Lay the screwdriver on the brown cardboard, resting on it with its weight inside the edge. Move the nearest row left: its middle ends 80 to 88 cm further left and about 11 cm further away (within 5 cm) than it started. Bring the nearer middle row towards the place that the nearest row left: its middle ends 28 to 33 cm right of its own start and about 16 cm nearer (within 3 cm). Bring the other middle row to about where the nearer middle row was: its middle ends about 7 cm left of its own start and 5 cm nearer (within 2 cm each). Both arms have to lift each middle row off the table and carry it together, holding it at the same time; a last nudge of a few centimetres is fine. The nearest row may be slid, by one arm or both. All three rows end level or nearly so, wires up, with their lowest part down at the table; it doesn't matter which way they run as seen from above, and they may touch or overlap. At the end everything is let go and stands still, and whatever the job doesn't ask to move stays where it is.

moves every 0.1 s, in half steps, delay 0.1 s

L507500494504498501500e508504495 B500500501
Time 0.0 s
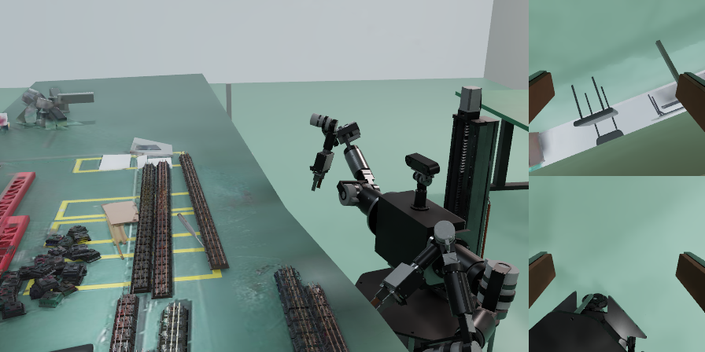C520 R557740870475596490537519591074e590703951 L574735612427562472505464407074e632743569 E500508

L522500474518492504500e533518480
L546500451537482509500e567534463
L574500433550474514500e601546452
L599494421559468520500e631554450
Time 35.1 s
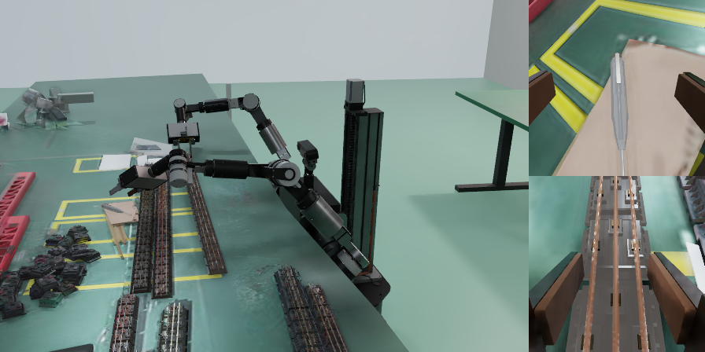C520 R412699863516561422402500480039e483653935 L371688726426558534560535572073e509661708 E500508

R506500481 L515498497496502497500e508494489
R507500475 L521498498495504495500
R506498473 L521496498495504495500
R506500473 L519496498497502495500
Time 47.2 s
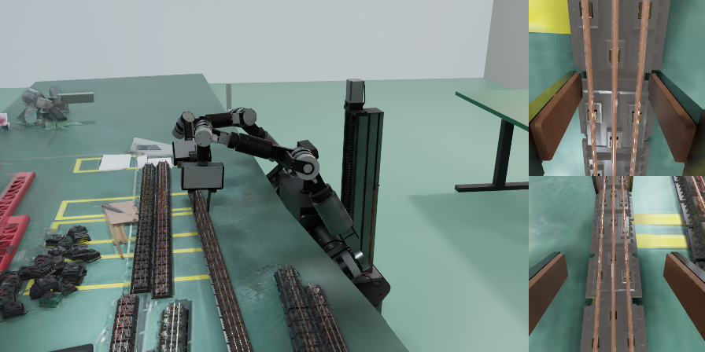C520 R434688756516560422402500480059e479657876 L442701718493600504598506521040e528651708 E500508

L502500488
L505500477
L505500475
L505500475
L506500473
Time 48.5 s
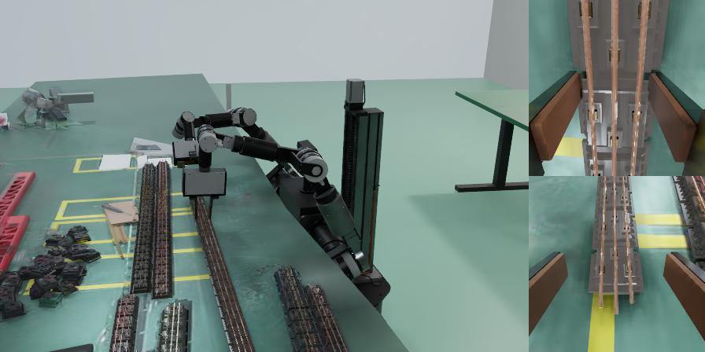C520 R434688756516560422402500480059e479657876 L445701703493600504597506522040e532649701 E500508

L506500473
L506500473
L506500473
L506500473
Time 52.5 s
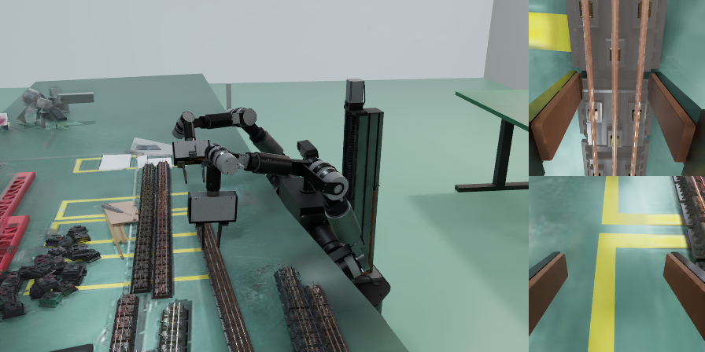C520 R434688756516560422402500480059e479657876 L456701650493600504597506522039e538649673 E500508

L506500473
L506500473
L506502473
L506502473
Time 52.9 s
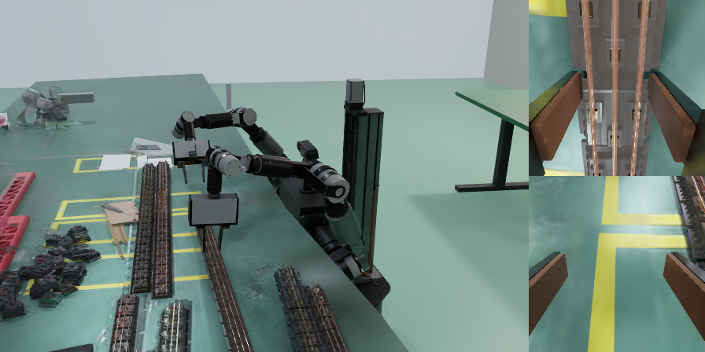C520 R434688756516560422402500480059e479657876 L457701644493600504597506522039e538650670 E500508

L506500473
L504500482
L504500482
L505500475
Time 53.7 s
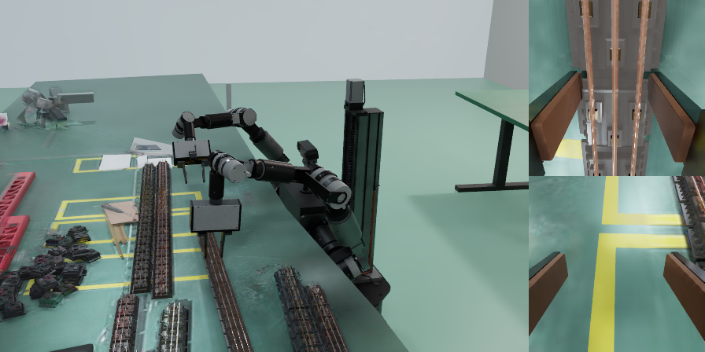C520 R434688756516560422402500480059e479657876 L460701634493600504597506522039e538652664 E500508

L506502473
L504502482
L504500480
L505500475
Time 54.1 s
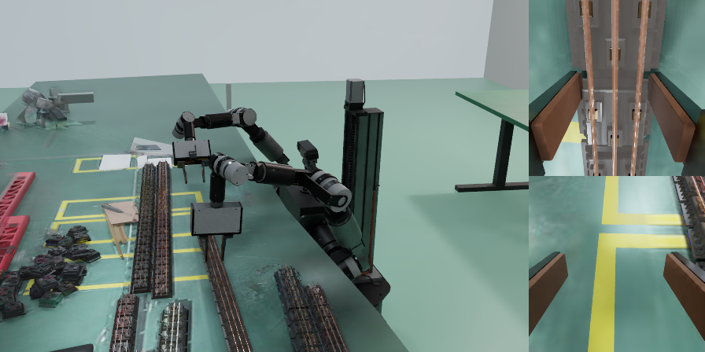C520 R434688756516560422402500480059e479657876 L461701629493600504597506522039e537653661 E500508

L505502475
L503504486
L501508496
L500508500
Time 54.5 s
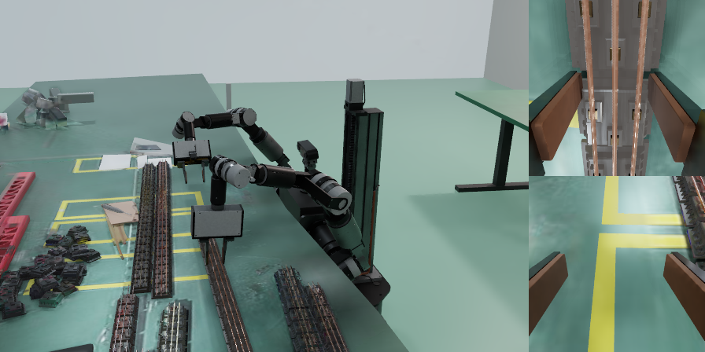C520 R434688756516560422402500480059e479657876 L461702625493600504597506522039e537654659 E500508

L500506500
L500502500500500500521
L502500500500500500521
L502502500500500500516
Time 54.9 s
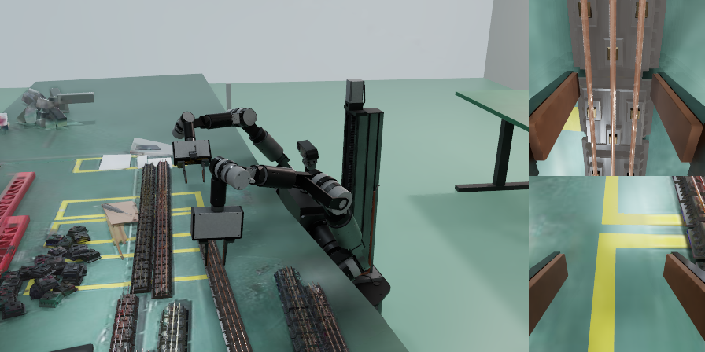C520 R434688756516560422402500480059e479657876 L461702625493600504597506522051e537654659 E500508

hold
hold
hold
L500488500
L500476500
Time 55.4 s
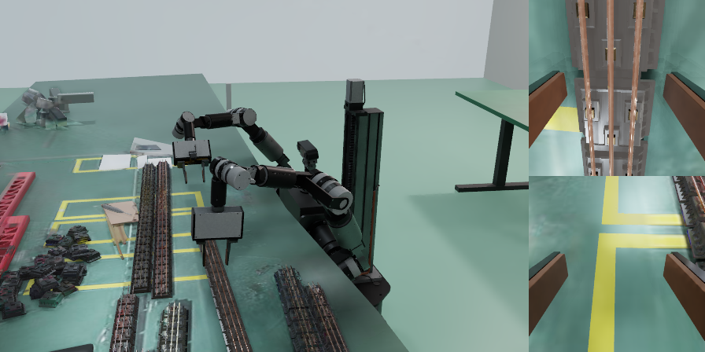C520 R434688756516560422402500480059e479657876 L462702625493600504597506522059e537654659 E500508

L498474500
L498474500
L498474500
L498474500
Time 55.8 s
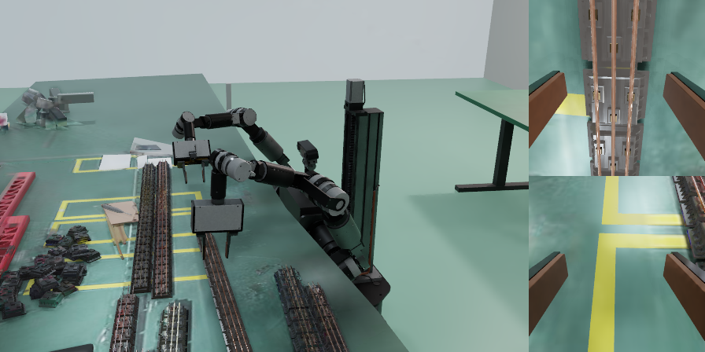C520 R434688756516560422402500480059e478657876 L462696625493600504597506522059e534655659 E500508

L498474500
L498484500
L498484500
L500476500
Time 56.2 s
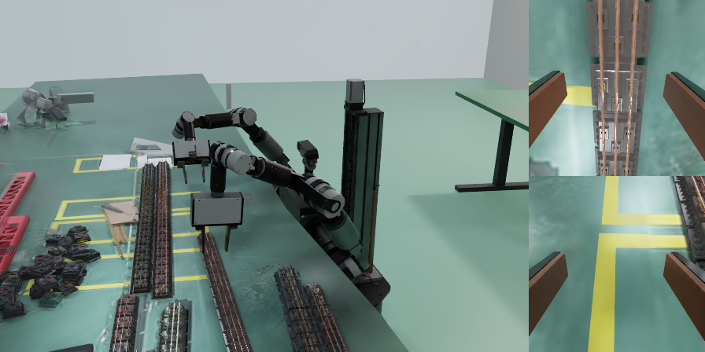C520 R434688756516560422402500480059e478657876 L461691625493600504597506522059e531657658 E500508

L498474500
L498474500
L498476498
L498484498
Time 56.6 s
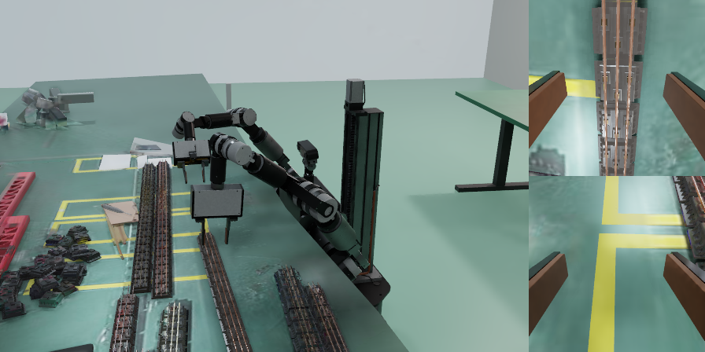C520 R434688756516560422402500480059e478657876 L462685625493600504597506522059e526660656 E500508

L498498500
hold
Le492506498
Le492506498
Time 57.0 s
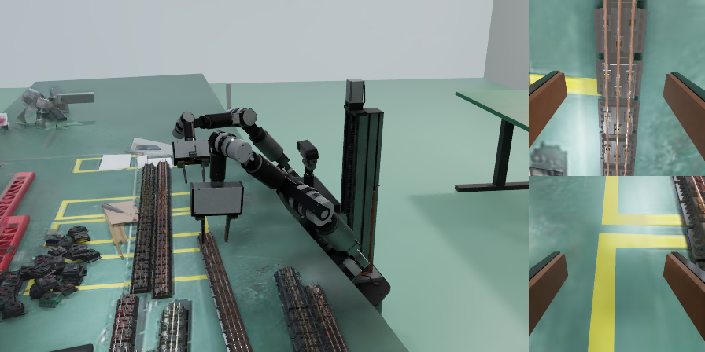C520 R434688756516560422402500480059e478657876 L461684625493600504597506522059e523662655 E500508

hold
hold
hold
R492502507e498502500 Le493506496
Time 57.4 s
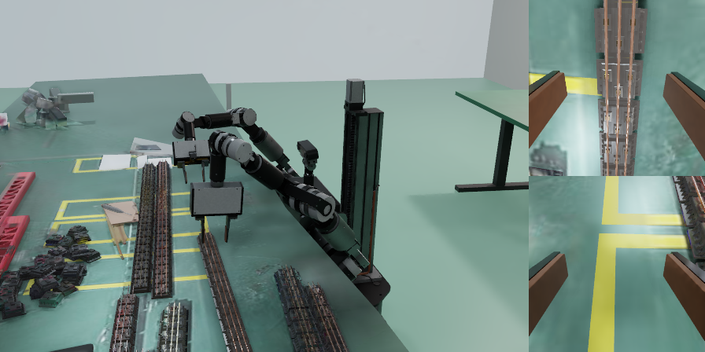C520 R434688756516560422402500480059e478657876 L461684625493600504597506522059e522662656 E500508

R468506524502502498500e492506498 Le493506496
R440510544503506496500e486510499
R419510563502508498500e482512500
R410510579504506499500e477514501
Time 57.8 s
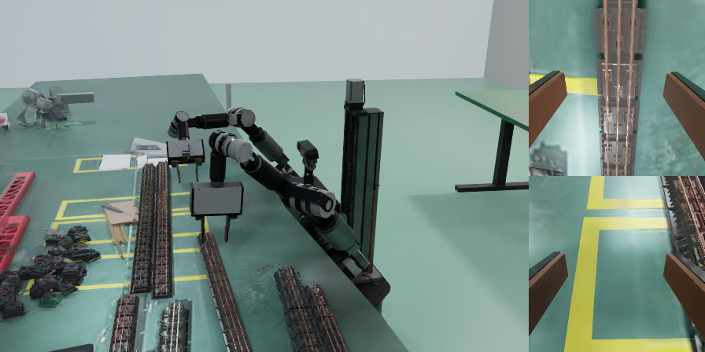C520 R425690763515561422402502483059e476659876 L461684625493600504597506522059e522662656 E500508

R408508589504506501500e471518502
R410504596504506503500e472518504
R421500596504506503500e472518506
R434500588504504503500e474518507
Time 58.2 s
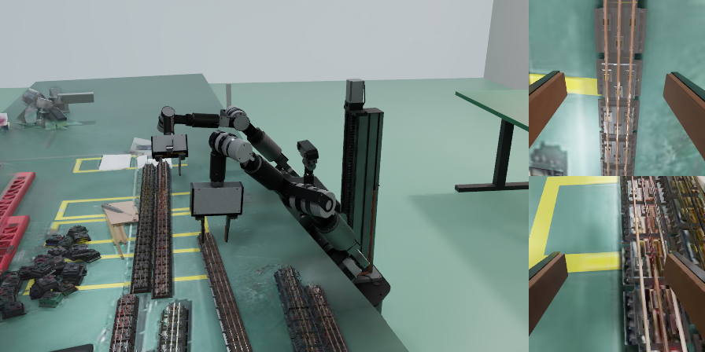C520 R406690783512563423401502486059e471662877 L461684625493600504597506522059e522662656 E500508

R452498574503500505500e476516507
R466500556e482512506
R481500533e489506504
R491500512e496502501
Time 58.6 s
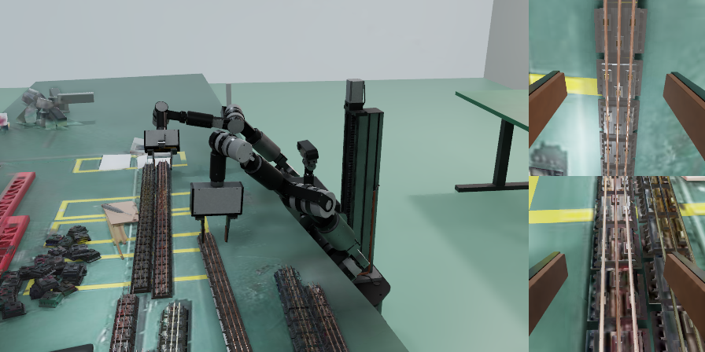C520 R397690797510565424401500487059e467665878 L461684625493600504597506522059e522662656 E500508

hold
hold
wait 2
L491502506502502500500e491506496
L466512524509506506500e490506500
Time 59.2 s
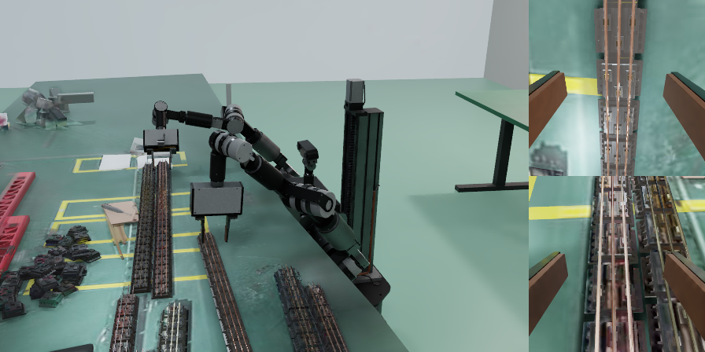C520 R396690798510565424401500487059e466665878 L461684625493600504598506521059e522662656 E500508

L436524550518508512500e491498512
L416528580527508518500e490496520
L400530606537508520500e488494526
L395524627543506519500e484498525
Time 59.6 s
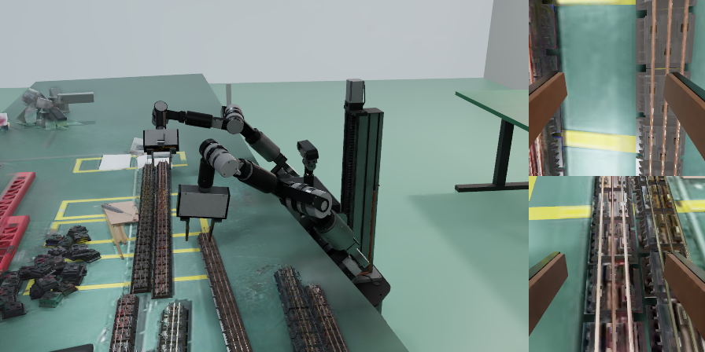C520 R396690798510565424401500487059e466665878 L443689642480595525597516517059e519662659 E500508

L394518641549502521500e486496528
L404508645554496516500e489494530
L416496637555492512500e486498526
L427492623552490507500e489498524
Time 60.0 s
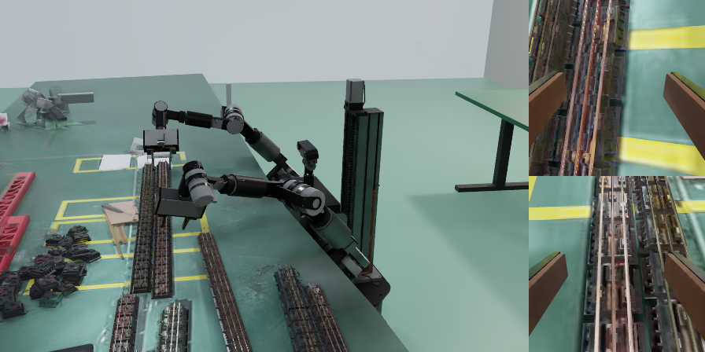C520 R396690798510565424401500487059e466665878 L423691669469578555595520525059e517662664 E500508

L444490601545490501500e490500520
L463492570533492499500e491500514
L477494540519494498500e496500509
L493498515506498499500e497500503
